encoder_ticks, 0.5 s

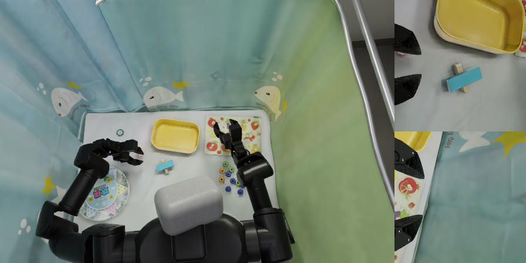R joints 5 -14 6 -128 -20 52 -9, 520 -184 159, 86 14 -48, 15 -99 -1, 62. L joints -18 55 -30 -103 -5 20 -73, 398 238 80, -2 -47 -88, -100 6 -2, 33. Camera 55 -34 1325, 34 -1 -94, -9 -100 -2
2107,1885,2121,597,1821,2645,1948,62,1840,2679,1705,879,1991,2276,1212,33

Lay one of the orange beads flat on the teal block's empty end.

2107,1885,2121,597,1821,2645,1948,62,1582,2560,1557,1227,1864,1901,1064,58
